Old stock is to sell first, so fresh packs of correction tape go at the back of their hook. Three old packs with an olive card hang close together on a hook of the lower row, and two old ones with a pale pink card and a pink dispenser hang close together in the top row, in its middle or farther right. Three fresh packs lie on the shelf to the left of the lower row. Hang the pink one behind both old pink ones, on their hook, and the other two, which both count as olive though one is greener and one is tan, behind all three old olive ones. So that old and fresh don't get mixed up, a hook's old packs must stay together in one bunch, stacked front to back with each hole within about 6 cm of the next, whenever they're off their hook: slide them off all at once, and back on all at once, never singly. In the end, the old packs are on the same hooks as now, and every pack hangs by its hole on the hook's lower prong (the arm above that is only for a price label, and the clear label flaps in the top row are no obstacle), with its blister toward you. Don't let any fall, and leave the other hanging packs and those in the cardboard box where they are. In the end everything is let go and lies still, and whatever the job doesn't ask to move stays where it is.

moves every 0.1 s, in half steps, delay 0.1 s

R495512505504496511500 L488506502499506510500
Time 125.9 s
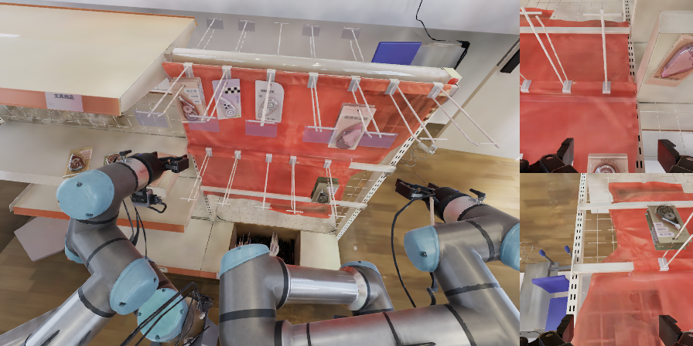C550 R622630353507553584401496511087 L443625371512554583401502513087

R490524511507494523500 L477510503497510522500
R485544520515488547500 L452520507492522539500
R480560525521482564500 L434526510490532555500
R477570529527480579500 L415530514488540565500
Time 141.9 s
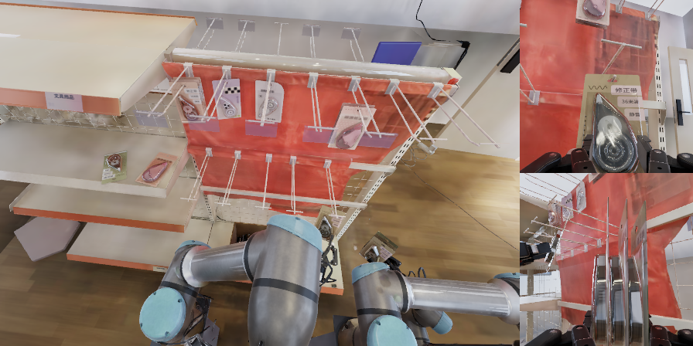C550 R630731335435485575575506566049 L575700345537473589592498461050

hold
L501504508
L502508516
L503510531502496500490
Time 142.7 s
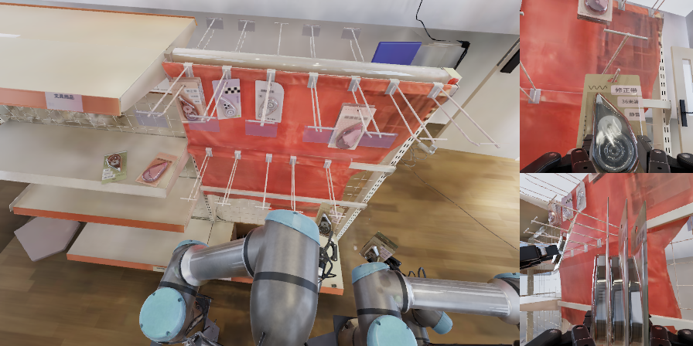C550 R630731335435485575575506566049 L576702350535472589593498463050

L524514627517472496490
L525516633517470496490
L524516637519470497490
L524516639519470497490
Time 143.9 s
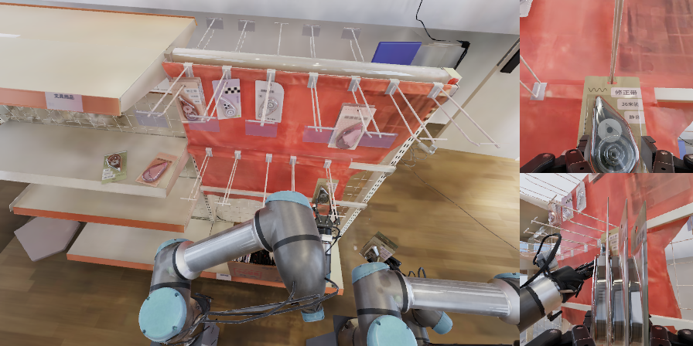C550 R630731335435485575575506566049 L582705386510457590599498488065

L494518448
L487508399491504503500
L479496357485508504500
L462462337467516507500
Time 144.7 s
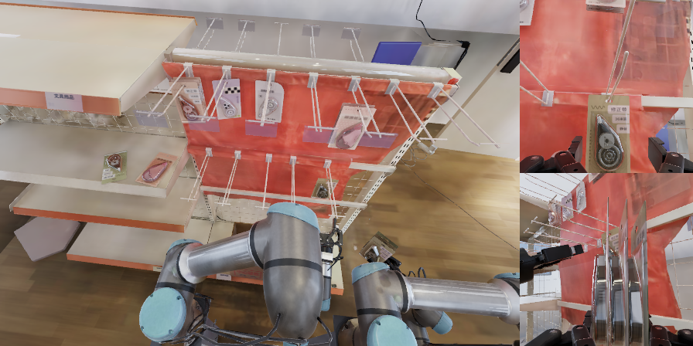C550 R630731335435485575575506566048 L577698360519474595598498480071

L391390362429526516500
L404416399444518512500
L390416421446512512500
L376410437446508512500
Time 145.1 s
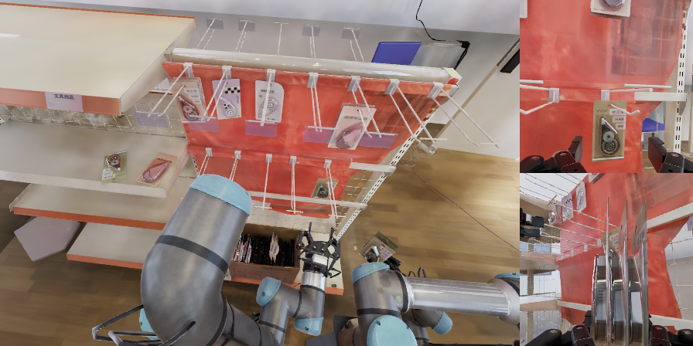C550 R630731335435485575575506566048 L566684344530503595595497470071

L349400465445502514500
L328394488445498514500
L310402524447494514500
L300412551451490515500
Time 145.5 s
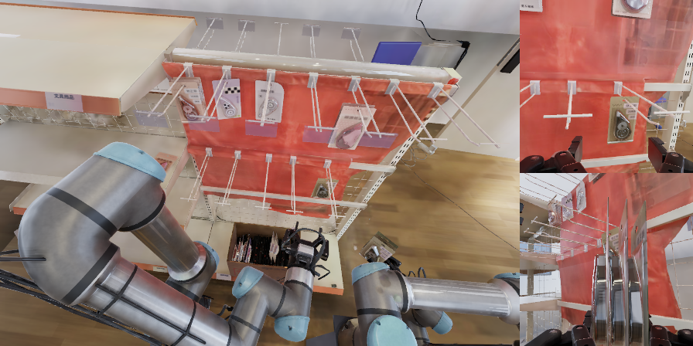C550 R630731335435485575575506566048 L550672338531526592595495469071

L299426575457486514500
L296438591462484512500
L297452601466482509500
L296460607471480508500
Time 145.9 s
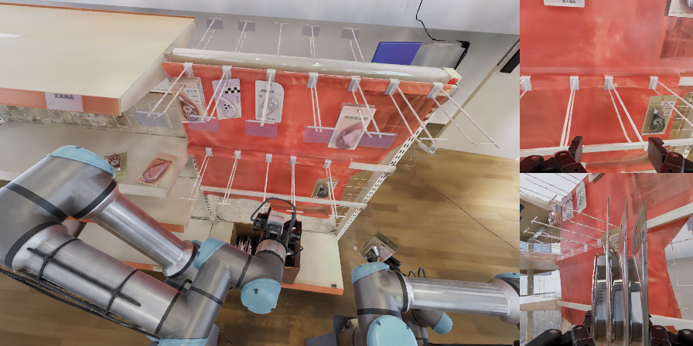C550 R630731335435485575575506566048 L526662347524544586597495476071

L294472607473480504500
L292478606477478503500
L289486600480478501500
L286492593484478502500
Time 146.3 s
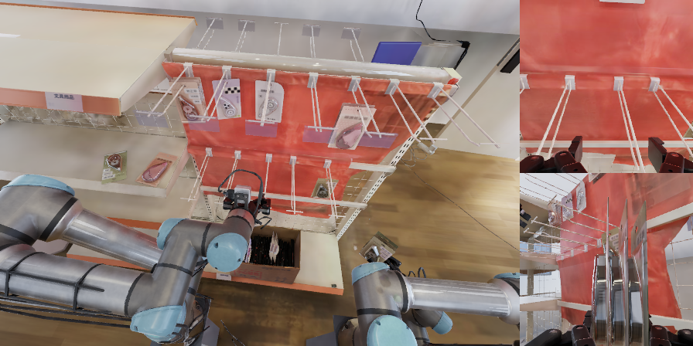C550 R630731335435485575575506566048 L501658360515555582599495486071

L283496583486476502500
L280498576488476502500
L277500570492476501500
L276502564494474501500
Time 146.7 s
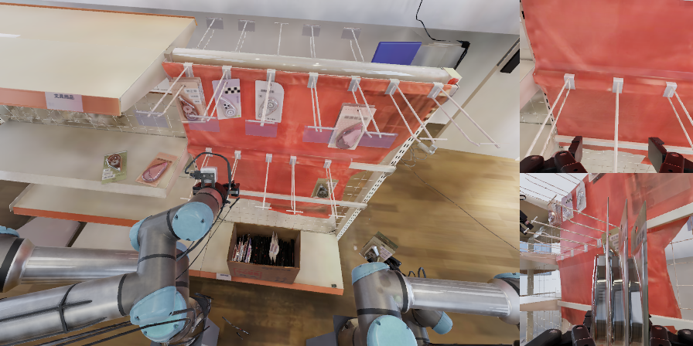C550 R630731335435485575575506566048 L475657371506561579600495496071

L275502559497474504500
L273504557497474504500
L271504557499474506500
L271506557501476506500
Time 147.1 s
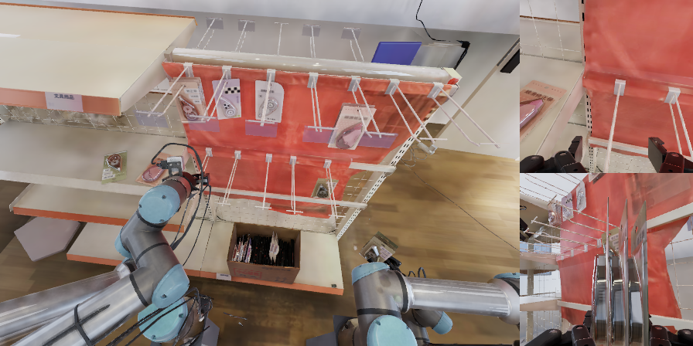C550 R630731335435485575575506566048 L448657379496563578600496508071

L271506557501476506500
L269506558503476507500
L269508558503478507500
L269508558503478505500
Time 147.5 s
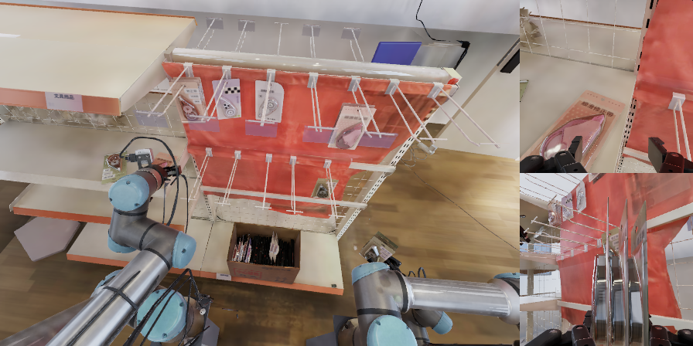C550 R630731335435485575575506566048 L420658386487563577598498519071

L267510558501480504500
L267510556502482502500
L280510552504484503500
L295510546504486503500
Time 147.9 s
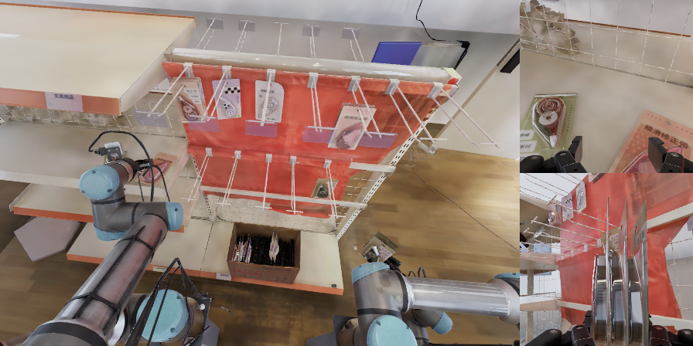C550 R630731335435485575575506566048 L393659393479562576596500527071

L331510535504490503500
L365510526502492502500
L411508515
L446506508
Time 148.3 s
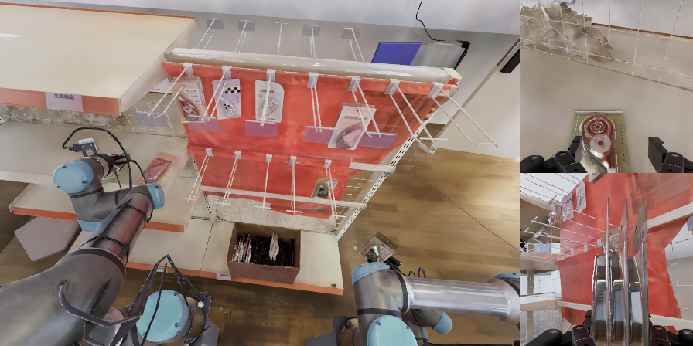C550 R630731335435485575575506566048 L371660398474561575595500532071

L473502504
L488502502
L495500503
hold
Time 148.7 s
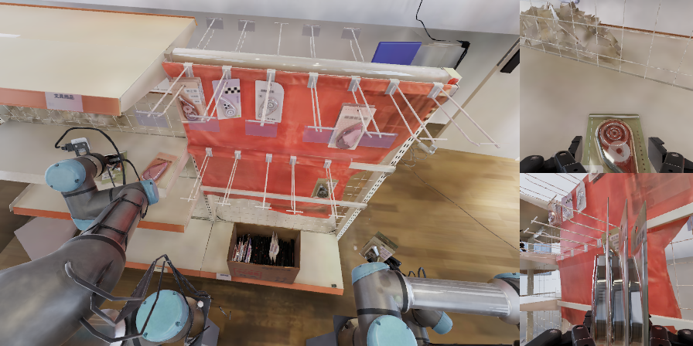C550 R630731335435485575575506566048 L366660399473561575594500533071

hold
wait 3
L503506507
L502512512
L498524524500502498500
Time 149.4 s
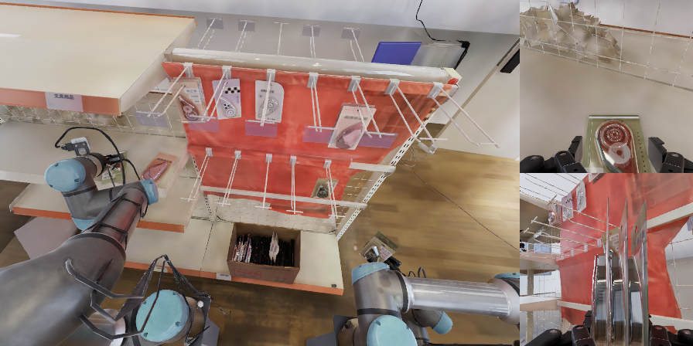C550 R630731335435485575575506566048 L366660399473560575594501533071

L495532536
L492536543
L487538547
L488534541
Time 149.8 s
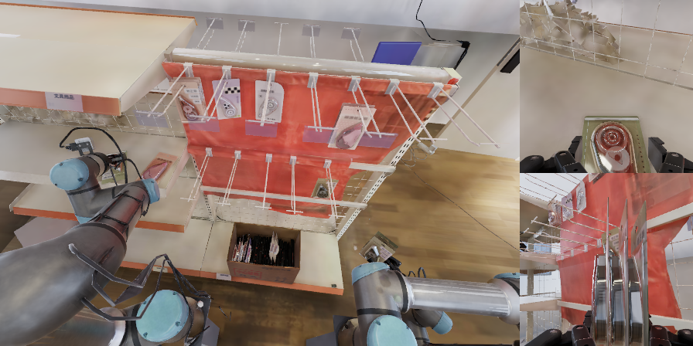C550 R630731335435485575575506566048 L366664403474561575595500532071

L489528535
L492518523500500500468
L496512514500500500468
L497506508500500500468
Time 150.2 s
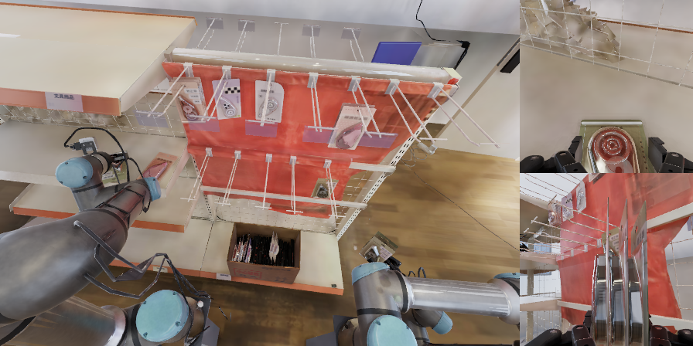C550 R630731335435485575575506566048 L364667407475561575595500532071

L497504504
L498502502500500500481
L500502500500500500490
L500490500500500500490
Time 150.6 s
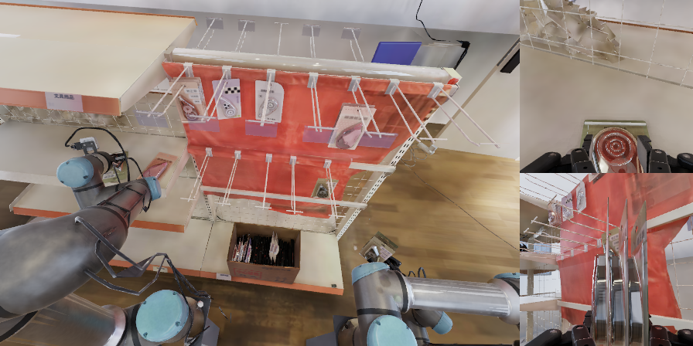C550 R630731335435485575575506566048 L364668408475560575595500532050

L500478500500500500490
L500478500
L500478500
L500484498
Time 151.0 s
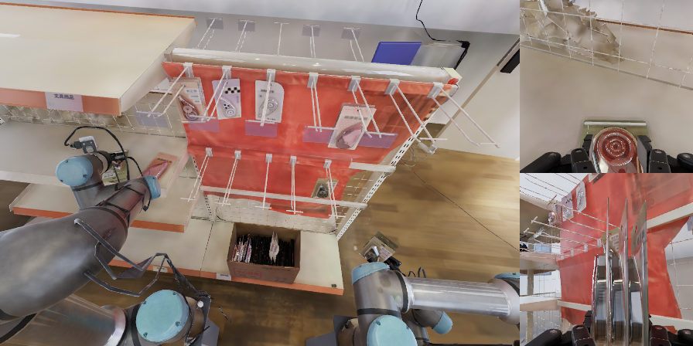C550 R630731335435485575575506566048 L364666408475561575595500532050

L500490498
L500494498
hold
hold
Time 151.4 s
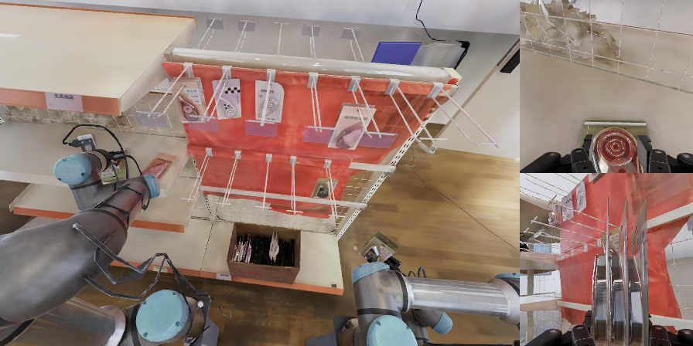C550 R630731335435485575575506566048 L364665408475561575595500532050

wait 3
L482502497500490500490
L467500493500482500490
L436502484500460500490
L410500478500442500490
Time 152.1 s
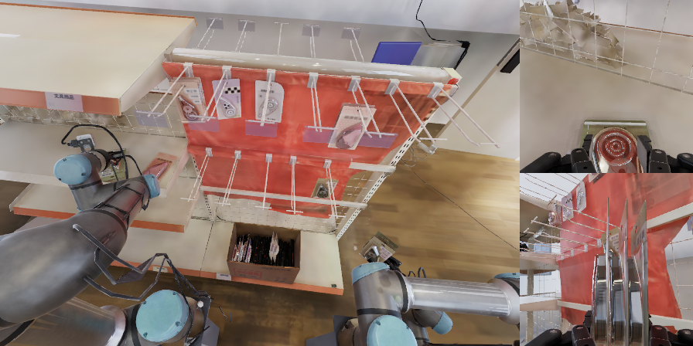C550 R630731335435485575575506566048 L362664407472560575594500535050

L389500473500420500490
L373500467500402500490
L366500464500390500490
L364498462500382502490
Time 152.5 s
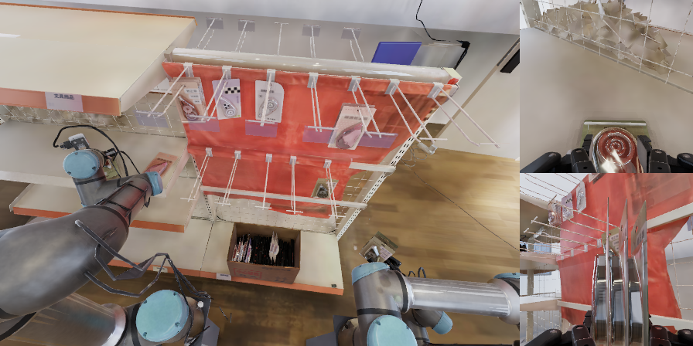C550 R630731335435485575575506566048 L350665404451561563579500562050

L366496462500376502490
L368496460500374502490
L376494463499372504490
L384494464499372504490
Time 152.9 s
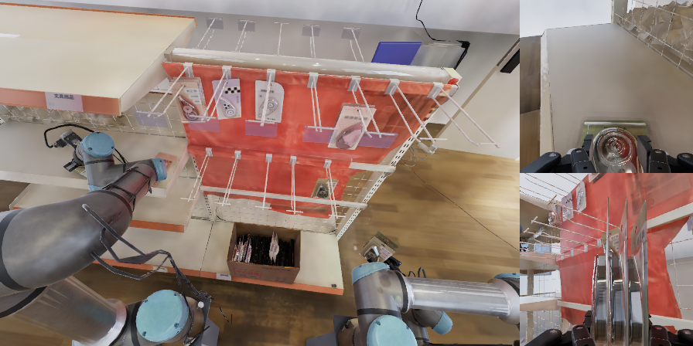C550 R630731335435485575575506566048 L333665400427562530538500593050

L398494467499374504490
L408494468499378506490
L422496470499384506490
L433498472499388504490
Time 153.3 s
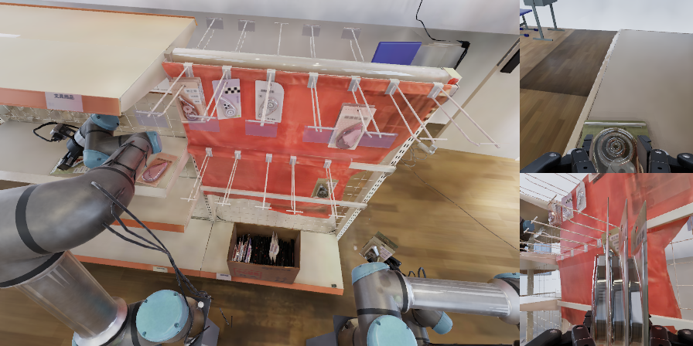C550 R630731335435485575575506566048 L320665396422562489487500599050

L449502476499402504490
L463504478497414504490
L476508482497436504490
L488510488498456502490
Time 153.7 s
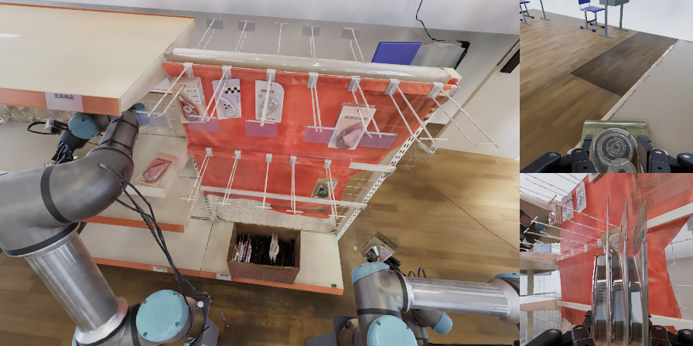C550 R630731335435485575575506566048 L314666394433561458448500585050

L493510493500474502490
L497510495500486500490
L498506498500494500528
L498504498500496500528
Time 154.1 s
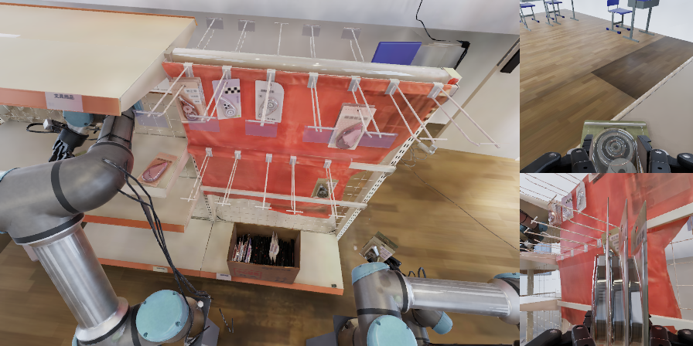C550 R630731335435485575575506566048 L313667393439560449436500577050

L500502500500498500528
L500502500500500500528
L500488500495504503519
L498474500493510507500
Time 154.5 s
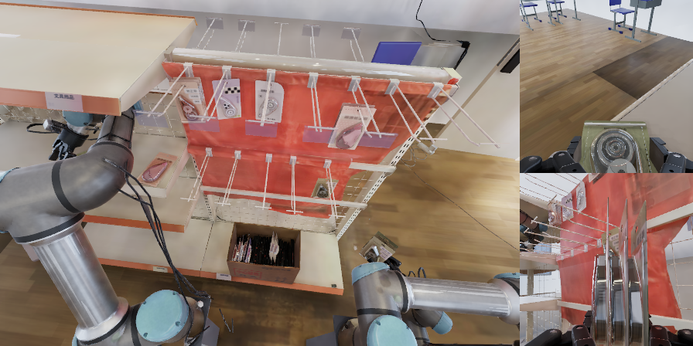C550 R630731335435485575575506566048 L313667392439560449435500576076

L498464502492530511500
L498456502492548511500
L496462501495562509500
L494472501497570508500
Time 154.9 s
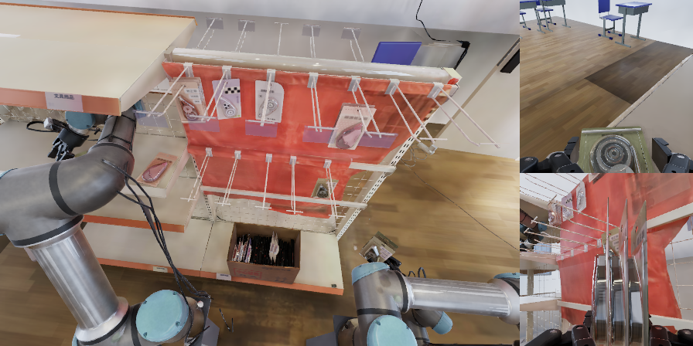C550 R630731335435485575575506566048 L312664393432557453444500583078

L494482497497572506500
L493488495499572504500
L493490493500572502500
L491492493500574502500
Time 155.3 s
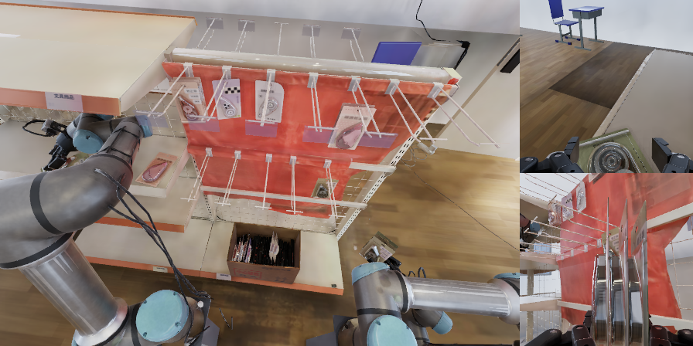C550 R630731335435485575575506566048 L311662393421555475470500595078

L487492490500580498500
L485494490499586494500
L485494490498598488500
L483492489496606483500
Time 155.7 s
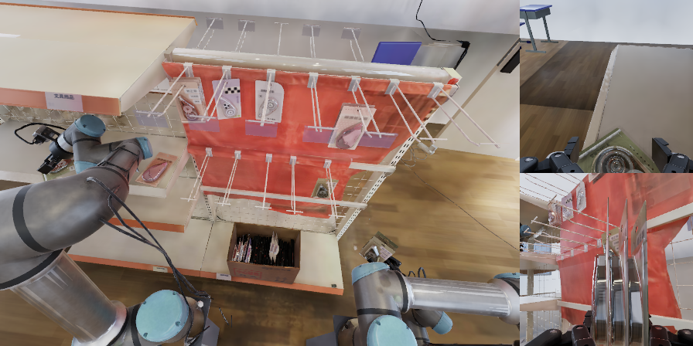C550 R630731335435485575575506566048 L309662392418558502502500600078

L485492490493612479500
L485490490489616476500
L489490490483616475500
L492490489481618475500
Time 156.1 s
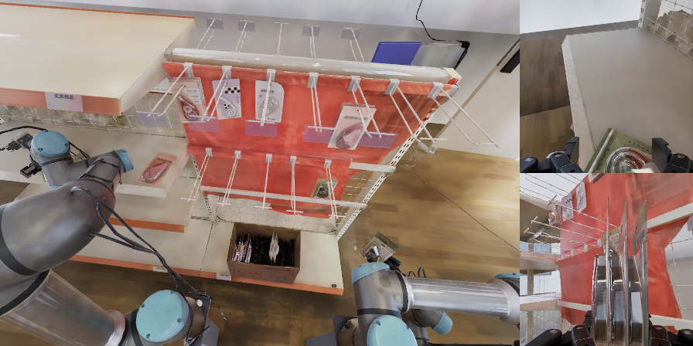C550 R630731335435485575575506566048 L307663391433566534546501589078

L494488489479618477500
L496490489477618480500
L499494492478618485500
L501496492479618489500
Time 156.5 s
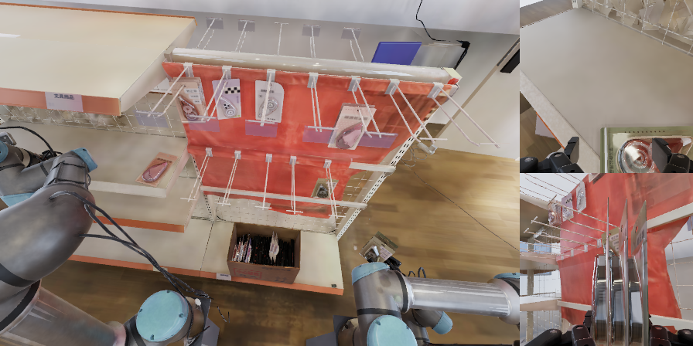C550 R630731335435485575575506566048 L306663390463576553583501556078

L503502494485620494500
L505506495488620496500
L507512497494620497500
L507518497498620500500
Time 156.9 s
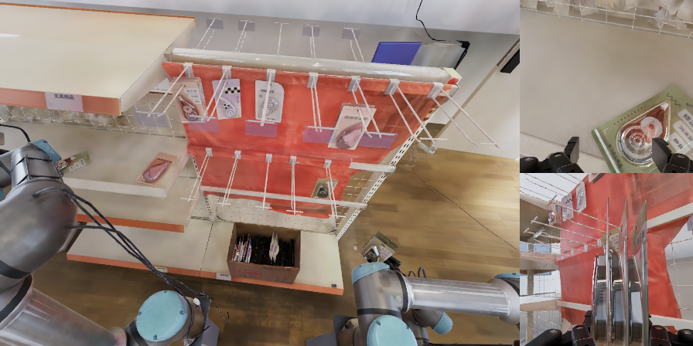C550 R630731335435485575575506566048 L306663390494582557600500510078

L507518497500620498500
L507516497502620498500
L505512497502614498500
L505506497502608498500
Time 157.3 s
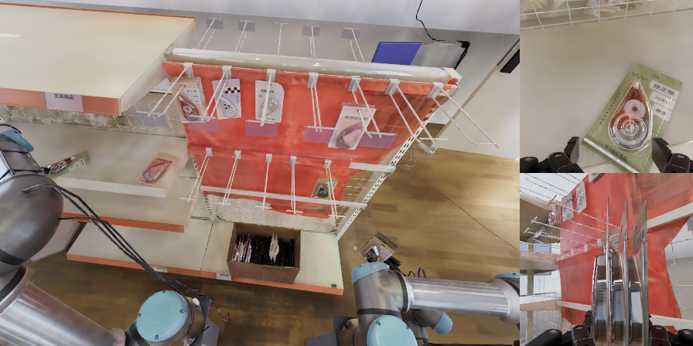C550 R630731335435485575575506566048 L307666390523583551592499460078

L505502497504588499500
L505500495502570498500
L505500497502546498500
L505500497502528500500
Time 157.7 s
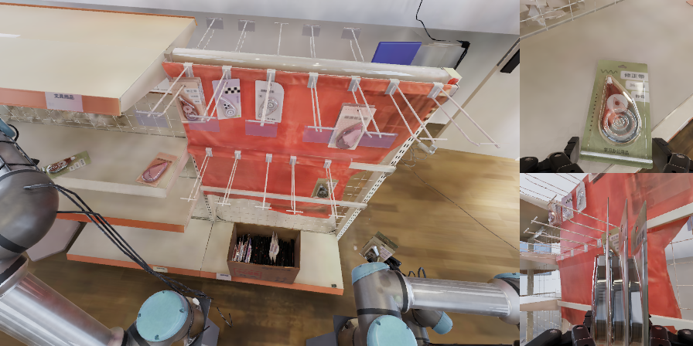C550 R630731335435485575575506566048 L307666389541582539570499428078

L502500498502514500500
L502500500500508500500
hold
hold
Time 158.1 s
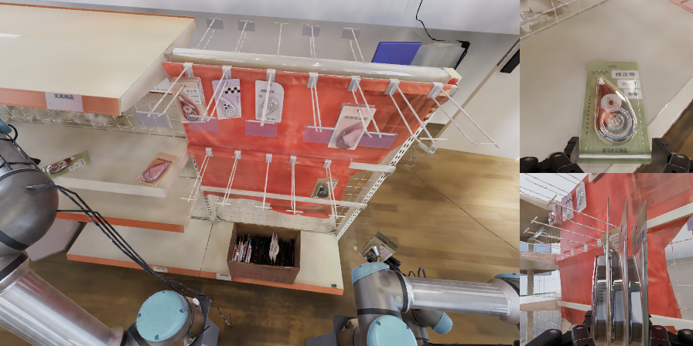C550 R630731335435485575575506566048 L307666389545582536563500423078

hold
hold
hold
hold
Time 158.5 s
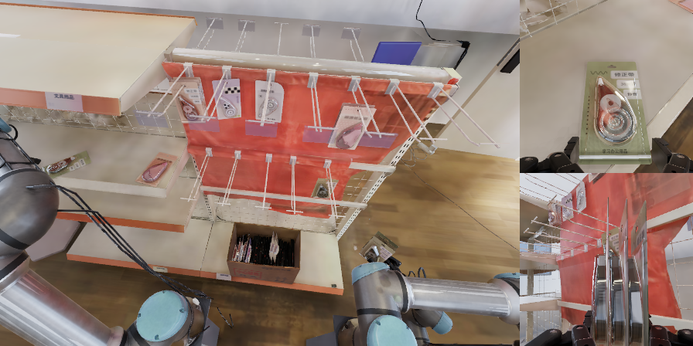C550 R630731335435485575575506566048 L307666389545582536562499422078

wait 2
L509500507
L518502513
L529504523
L536502530
L536504530
L536506530
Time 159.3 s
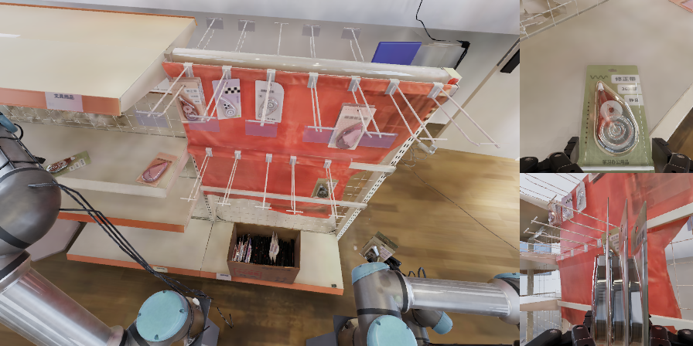C550 R630731335435485575575506566048 L310667391545582535563499422078

L529506523
L524506518
L515504510502498502462
L509502505502498502462
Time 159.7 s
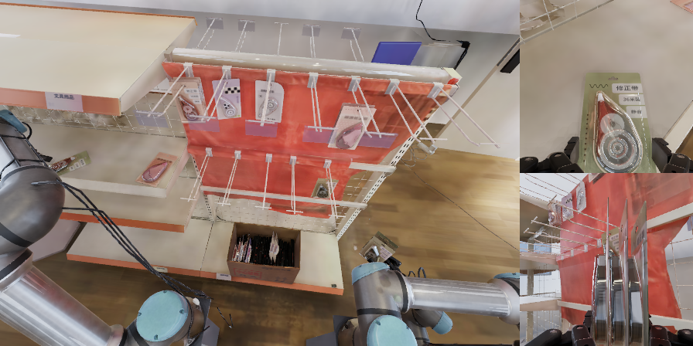C550 R630731335435485575575506566048 L314668394545582535563499422078

L506498503500498502462
L504496501
L502496500500500500475
L500496500500500500489
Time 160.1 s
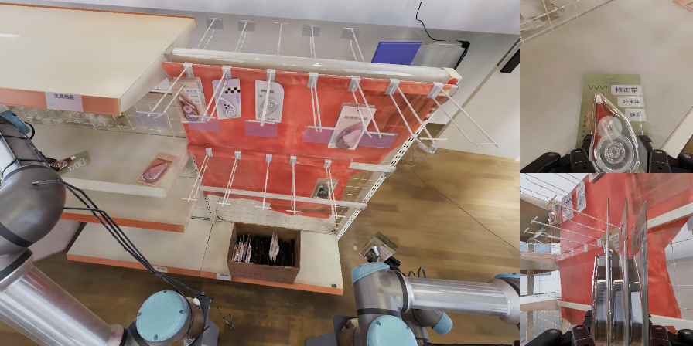C550 R630731335435485575575506566048 L315669395544582536563500422050

L501484496500500500490
L499472494500500500490
L499472494
L499476496
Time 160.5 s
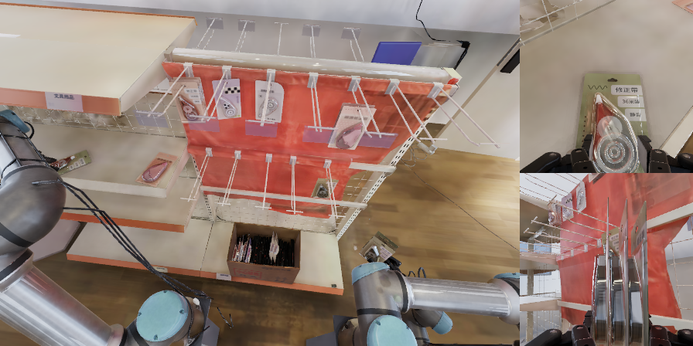C550 R630731335435485575575506566048 L315667395544582536563499422050

L499486496
L498492498
L498496498
L498496498
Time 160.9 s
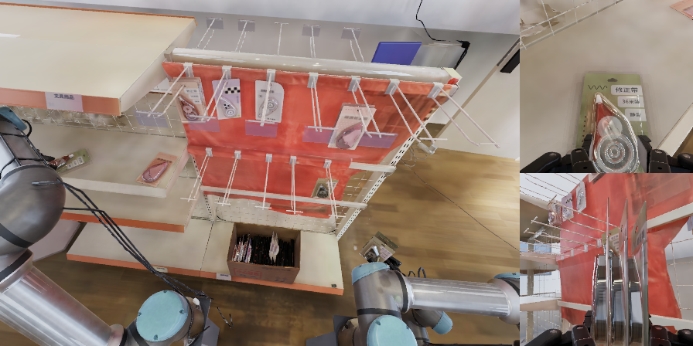C550 R630731335435485575575506566048 L315665395544582536563499422050

hold
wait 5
L525492506505494497490
L551482508509488495490
L606468508514480490490
